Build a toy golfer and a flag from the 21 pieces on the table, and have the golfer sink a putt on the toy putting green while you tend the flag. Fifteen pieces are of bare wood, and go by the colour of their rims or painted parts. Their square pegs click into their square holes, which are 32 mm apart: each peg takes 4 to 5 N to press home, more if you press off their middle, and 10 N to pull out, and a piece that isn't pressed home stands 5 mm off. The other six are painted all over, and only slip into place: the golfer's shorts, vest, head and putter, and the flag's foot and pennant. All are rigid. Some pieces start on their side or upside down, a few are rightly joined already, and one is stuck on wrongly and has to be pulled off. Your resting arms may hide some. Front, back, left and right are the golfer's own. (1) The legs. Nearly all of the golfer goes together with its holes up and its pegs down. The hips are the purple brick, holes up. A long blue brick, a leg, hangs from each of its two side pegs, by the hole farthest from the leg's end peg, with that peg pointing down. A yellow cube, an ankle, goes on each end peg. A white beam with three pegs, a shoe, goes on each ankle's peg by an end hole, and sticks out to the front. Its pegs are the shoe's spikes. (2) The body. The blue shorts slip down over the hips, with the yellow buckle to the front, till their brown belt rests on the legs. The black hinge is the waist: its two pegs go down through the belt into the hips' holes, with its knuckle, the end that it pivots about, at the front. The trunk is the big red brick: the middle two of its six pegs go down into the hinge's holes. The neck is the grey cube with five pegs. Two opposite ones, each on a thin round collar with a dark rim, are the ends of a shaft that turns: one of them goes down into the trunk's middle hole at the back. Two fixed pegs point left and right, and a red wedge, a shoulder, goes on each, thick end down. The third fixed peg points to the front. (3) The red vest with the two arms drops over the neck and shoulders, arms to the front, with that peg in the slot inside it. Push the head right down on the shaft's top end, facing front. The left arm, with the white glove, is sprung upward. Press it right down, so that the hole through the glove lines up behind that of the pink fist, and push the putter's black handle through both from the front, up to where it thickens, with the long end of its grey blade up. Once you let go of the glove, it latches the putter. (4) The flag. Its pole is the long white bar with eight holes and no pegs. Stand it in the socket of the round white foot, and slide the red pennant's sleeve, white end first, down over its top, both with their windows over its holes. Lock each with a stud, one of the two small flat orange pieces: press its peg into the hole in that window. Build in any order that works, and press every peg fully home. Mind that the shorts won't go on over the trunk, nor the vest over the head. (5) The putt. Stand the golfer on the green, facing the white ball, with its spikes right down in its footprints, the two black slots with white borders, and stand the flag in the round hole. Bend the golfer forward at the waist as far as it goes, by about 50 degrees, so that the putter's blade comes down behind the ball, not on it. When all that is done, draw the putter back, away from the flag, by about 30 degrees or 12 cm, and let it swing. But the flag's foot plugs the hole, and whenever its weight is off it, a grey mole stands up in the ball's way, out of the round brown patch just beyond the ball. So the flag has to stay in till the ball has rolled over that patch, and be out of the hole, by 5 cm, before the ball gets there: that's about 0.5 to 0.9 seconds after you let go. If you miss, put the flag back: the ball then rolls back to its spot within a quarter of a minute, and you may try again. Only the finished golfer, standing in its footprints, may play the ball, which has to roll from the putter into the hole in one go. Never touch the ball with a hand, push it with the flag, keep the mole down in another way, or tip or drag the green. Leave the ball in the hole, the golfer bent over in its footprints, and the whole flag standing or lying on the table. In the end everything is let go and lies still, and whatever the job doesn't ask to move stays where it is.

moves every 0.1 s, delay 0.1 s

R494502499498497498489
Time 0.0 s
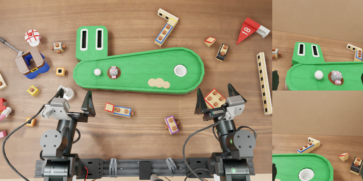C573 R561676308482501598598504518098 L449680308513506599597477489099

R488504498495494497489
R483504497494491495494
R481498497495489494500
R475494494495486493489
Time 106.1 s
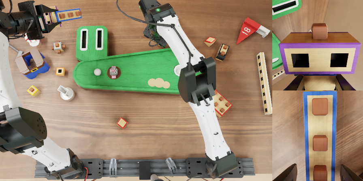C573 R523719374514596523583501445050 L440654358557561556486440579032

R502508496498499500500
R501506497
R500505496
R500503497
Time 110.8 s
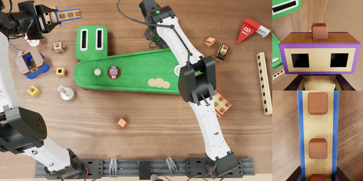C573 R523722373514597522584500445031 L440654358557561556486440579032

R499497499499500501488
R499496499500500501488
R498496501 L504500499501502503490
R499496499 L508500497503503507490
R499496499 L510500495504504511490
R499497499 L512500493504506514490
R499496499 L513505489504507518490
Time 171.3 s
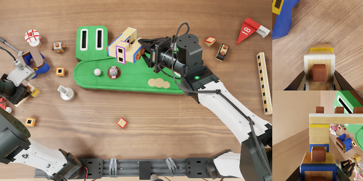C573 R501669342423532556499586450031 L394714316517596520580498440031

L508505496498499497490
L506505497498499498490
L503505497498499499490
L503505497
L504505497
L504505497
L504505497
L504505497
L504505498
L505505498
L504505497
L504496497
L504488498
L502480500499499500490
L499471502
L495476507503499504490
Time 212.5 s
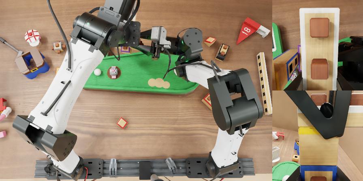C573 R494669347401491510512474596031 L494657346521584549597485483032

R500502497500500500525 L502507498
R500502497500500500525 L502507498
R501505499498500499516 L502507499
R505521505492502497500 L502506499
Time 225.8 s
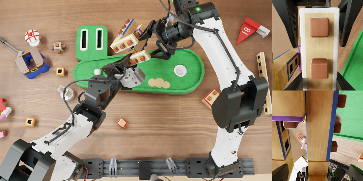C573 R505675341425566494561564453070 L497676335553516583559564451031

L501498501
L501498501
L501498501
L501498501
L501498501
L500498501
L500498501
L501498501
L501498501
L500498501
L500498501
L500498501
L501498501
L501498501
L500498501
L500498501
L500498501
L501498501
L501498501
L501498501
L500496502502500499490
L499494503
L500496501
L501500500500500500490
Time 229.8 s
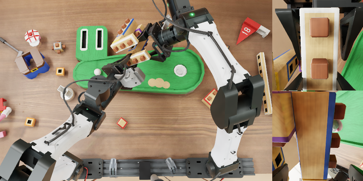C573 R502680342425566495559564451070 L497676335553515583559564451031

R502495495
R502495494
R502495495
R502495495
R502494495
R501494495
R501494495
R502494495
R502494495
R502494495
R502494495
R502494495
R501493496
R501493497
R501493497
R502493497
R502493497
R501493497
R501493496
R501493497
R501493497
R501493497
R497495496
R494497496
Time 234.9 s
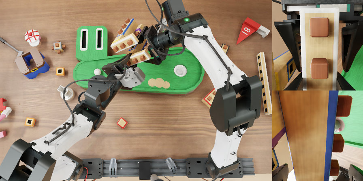C573 R499682341424565495558564450070 L497675335553515583559564451031

R500500500500500500460
R500501500500500500460
R500501500500500500480
R500501500500500499488
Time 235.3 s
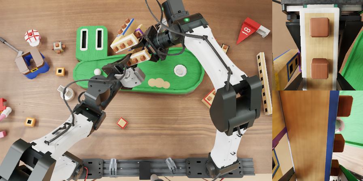C573 R499682341424565496558564450043 L497676335553515583559564451031

R500501500500500499488
R500500500500500500488
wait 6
L499500500500500500520
L500500500500500500520
L500502500499500500513
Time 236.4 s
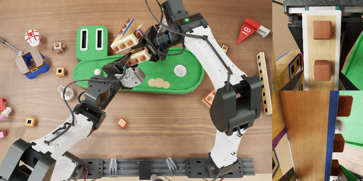C573 R499683341425566496558564450043 L497674335553513583559565452043

R499498500 L499509498
R499498500 L499509498
R499498500 L499509498
R499498500 L491508486496500502500
R499498500 L483507475496500502500
R499498500 L475501468496500501500
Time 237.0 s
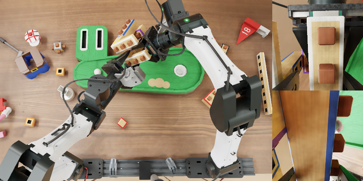C573 R499683341425566496559563449043 L496672333554514583559564451050

R499498500 L469504469494500502500
R499498501 L465498476494500501520
R499498501 L465492479494502501520
R499498501 L465496479492503502526
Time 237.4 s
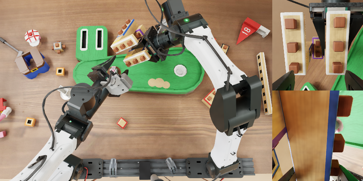C573 R499683341425566496558563449043 L483669325550519584560562450069

R499498501 L468494479492505502517
R499498501 L482492485496506501508
R499498501 L483492484496507501513
R499498501 L477497482492507502513
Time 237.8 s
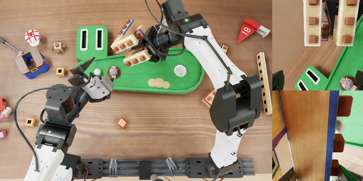C573 R499683341425566496558563449043 L473667321549527583560559446089

R499498501 L481497485494506502506
R499498501 L482497489495507502500
L477507490490508502500
R499498501 L480508492491507502500
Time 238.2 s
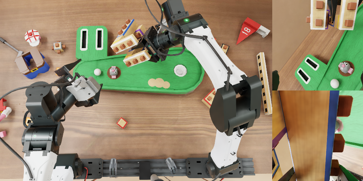C573 R499683341425566495558564449043 L461666317547539579560553439098

L481509498493508501500
L477511502492508501500
L472512504492507501500
L472513507493507502500
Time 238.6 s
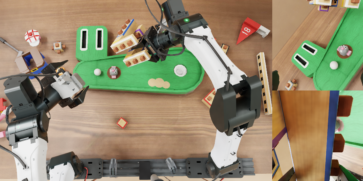C573 R499682341424565495558564450043 L450670319547550573559544432098

L472515508494507502500
L469514510494507502500
L478512506496506501500
L480512506497506502500
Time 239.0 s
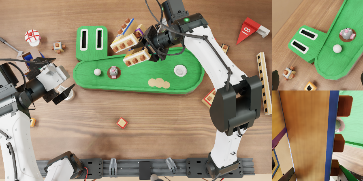C573 R499682341424565496558564450043 L439675322548558566557537427098

L479512505495505502500
L473516508493504501500
L471519508492503501500
L468520508491503502500
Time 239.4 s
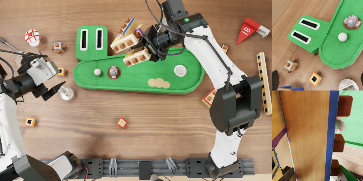C573 R498682341424565496558564450043 L430679325548564560555532423098

L466521508490503502500
L463522509490503503500
L473519505493503502500
L473519505492503502500
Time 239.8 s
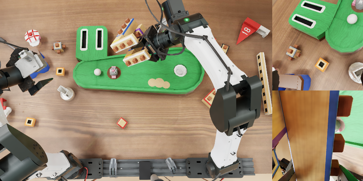C573 R498682341424565496558564450043 L419683330547570554553526420098

L471520505490502501500
L465523508489502501500
L475521503491501500500
L475521503491502500500
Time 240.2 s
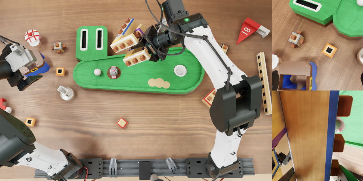C573 R498682341424565496558564450043 L407689334545577546552520417098

L472520504489502500500
L468522507489501500500
L466527506488501500500
L469525504488501500500
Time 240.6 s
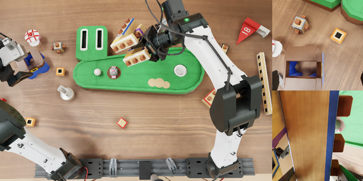C573 R498682341424565496558564450043 L397693337544582537551511415098

L474521503490501500500
L479521502491501499500
L483519501493501499500
L486520500493501498500
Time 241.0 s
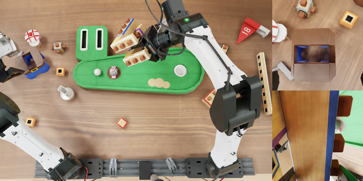C573 R498682341424565496558564450043 L389696340542585531550507414098

L491518497493500497500
L496519498495500497500
L500518497496500497500
L501518498496500497500
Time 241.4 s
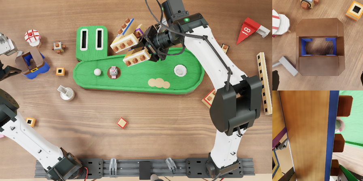C573 R498682341424565496558564450043 L386699341541587528550504413098

L503520498496500496500
L503521499496500496500
L504520499496500496500
L505517498496500496500
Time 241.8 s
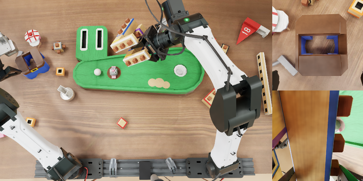C573 R498682341424565496558564450043 L385702342541587527550503413098

L505515498496500496500
L505513497496500496500
L505513497497499496500
L505512497497499496500
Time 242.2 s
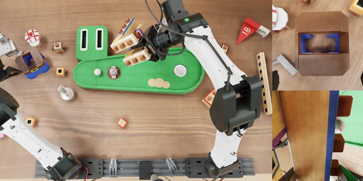C573 R498682341424565496558564450043 L384702342540588526550503413098

L506512496496499495500
L507512495496499495500
L506512496496499495500
L506512495496499495500
L506512496496499495500
L506512496496499495500
L506512496497499495500
L506512496497499495500
L507512496496499495500
L508512495496500495500
L507512495496499495500
L506512495496499495500
L507512495496499495500
L507512495496499495500
L507512495496499495500
L507512495496499495500
L507512495496499495500
L507512495496499495500
L507512495496499495500
L507512495496499495500
L510516494495499493500
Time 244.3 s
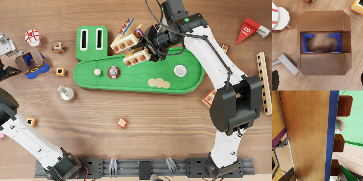C573 R498682341424565496558564450043 L384703342540588527550504413098

L512519494496499493500
L511518496497499494500
L511512498498500494500
L509506500500500495500
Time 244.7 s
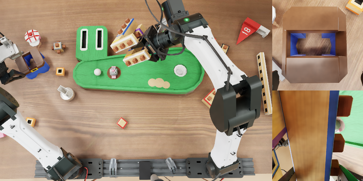C573 R498682341424565496558564450043 L386708340544587523550497414098

L504501503501500498500
L500496505502500501500
L499495505
L500495505
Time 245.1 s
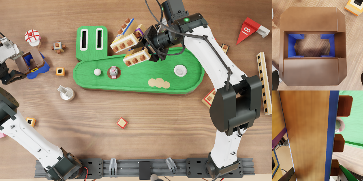C573 R498682341424565496558564450043 L387708340544587523551497414098

L500495504
L500495504
L500495504
L500495504
L500495504
L500495504
L499495504
L499496503
L499497501
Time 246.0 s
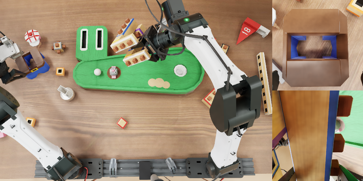C573 R498682341424565496558564450043 L387708341544587524550498414098

hold
hold
L503502505502500500500
L506505509503500501500
L509509507
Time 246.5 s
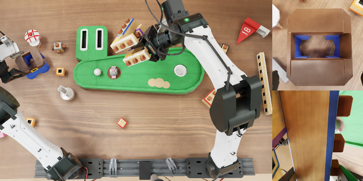C573 R498682341424565496558564450043 L386708343541587527550502414098

L513511501
L510506499
L508504497
L508504498
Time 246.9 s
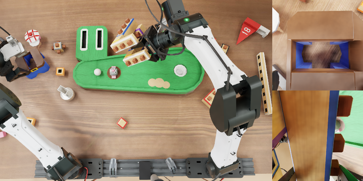C573 R498682341424565496558564450043 L388712345542587526550502414098

L509505498
L509502498
L507501496
L506500494498500498500
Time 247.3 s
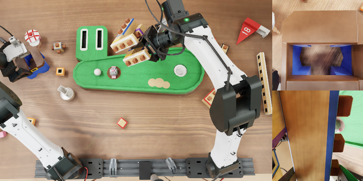C573 R498682341424565496558564450043 L389715345542587526550501414098

L505498494
L503498496
L503498496
L503498496
L503498496
L503498496
L503498496
L503498496
L503498496
L503498496
L503498496
L503498496
L503498496
L503498497
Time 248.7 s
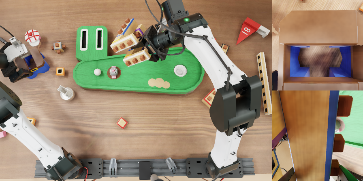C573 R498682341424565496558564450043 L390715345543587525550500414098

L502497498
L501497499
L501496499
L501496499
L500496499
L500496500
L500496500
L500496500
L500496500
L500496500
L500496500
L501493500
L502490500502501500500
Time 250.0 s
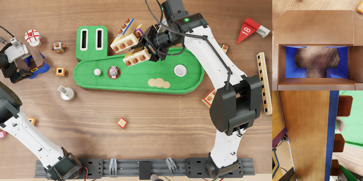C573 R498682341424565496558564450043 L390715344543587524550499414098

L501492501
L500496501502500501500
L499497501
L499497501
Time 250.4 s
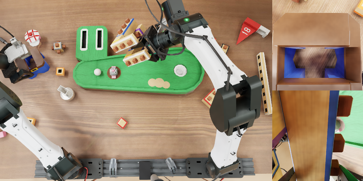C573 R498682341424565496558564450043 L391715343544587524550498414098

L498497502
L498497502
L498497502
L498497502
L498497502
L498497502
L498497502
L498497502
L499497501
L499497501
L499497501
L499497501
L499497501
L499497501
L499497501
hold
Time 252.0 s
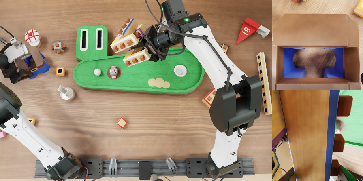C573 R498682341424565496558564450043 L391714343543587524550499414098

hold
hold
hold
L500501501500500500471
L500501501500500500471
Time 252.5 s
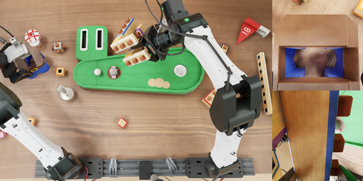C573 R498682341424565496558564450043 L391714344543587525550499414091

L500500500500500500487
L500501500499500500488
L500501500499501500488
L500501500500501500488
R498500499504499499490 L499495502
R496500498508498499490 L499489502
R495501497511496499490 L498483503501500501490
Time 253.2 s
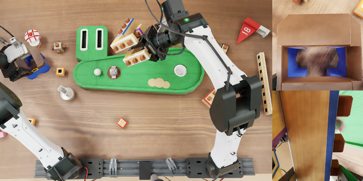C573 R498682342424565497558565451043 L391713343544587524550499414082

R496502492512496498490 L496479507503500502490
R494498490517495498490 L500474504503499502490
R493493489522494498490 L505468502503499501490
R492488488525494498490 L513464497503497499490
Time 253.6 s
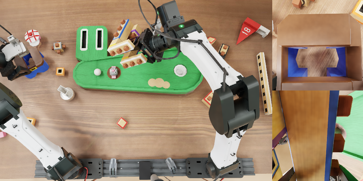C573 R495686342424566501560570462043 L391709343544587524550499414082

R492487488526494498490 L520463495503495498490
R493490489526494498490 L525463492503494497490
R495493489525495497490 L527464493503493497490
R499495491518497497490 L519475496502494497490
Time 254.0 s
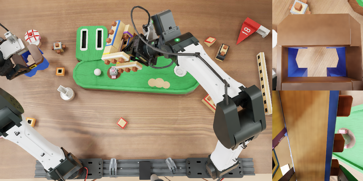C573 R489684339423563513562578490043 L398695340542586530554502416082

R499494492517497497490 L519476496502494497490
R498492494520497498490 L522476493501493497490
R498492494518497498490 L520479494501494497490
R497491492519497498490 L522473494502494497490
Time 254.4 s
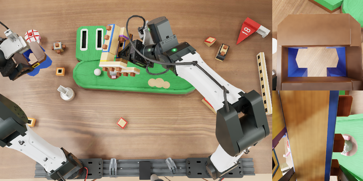C573 R487685337423561519563578506043 L404686337541584534559504419082

R496491493521497498490 L523471493502493497490
R499492493518498498490 L520478494501494496490
R499492493519498498490 L521475494502493496490
R498491494521497498490 L523475492501493496490
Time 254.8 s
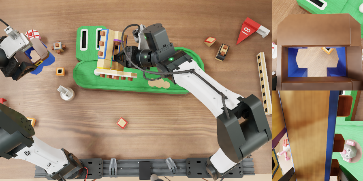C573 R484685336422557525562575523043 L410677334540583540563507423082

R499492494518498498490 L521479493500493496490
R498492494519498498490 L522475493501493496490
R497491495521498499490 L524475490500493495490
R499491495518499498490 L521480491499494495490
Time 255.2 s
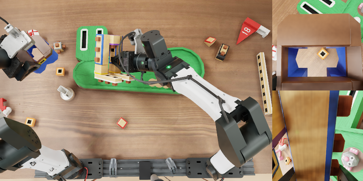C573 R481685335420553530560570537043 L416669332538581544567509426082

R499492493519498498490 L522477492500493495490
R498490494522498499490 L523476491500492495490
R500490495518499499490 L519481493499493496490
R500494495517499498490 L518476493500493497490
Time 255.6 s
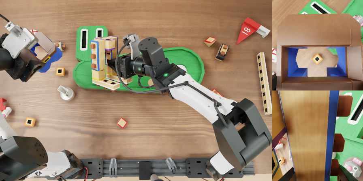C573 R478685333418546534558561555043 L424658328536579550572511431082

R499496496518499498490 L517473494501493498490
R499498496517499498490 L515472496502493499490
R497501494518499497490 L516467495503492499490
R496504495519498497490 L519465492502491499490
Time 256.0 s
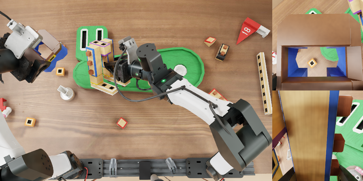C573 R475684332416540538554550567043 L430650326535577554575511435082

R499505496516499497490 L515473494501492498490
R499508496516499496490 L516474494500491498490
R497509496518499497490 L519475492499490498490
R498510497514500497490 L514481495498491498490
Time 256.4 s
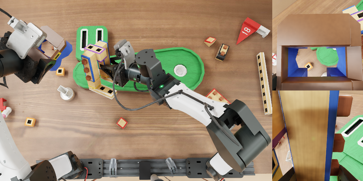C573 R472682331413530540549535580043 L438642322534575557579511439082

R498512496515500496490 L515483493497490498490
R497511495518499496490 L519487491495489498490
R494509494521498497490 L524494489492487497490
R494510493522497496490 L524497488490486497490
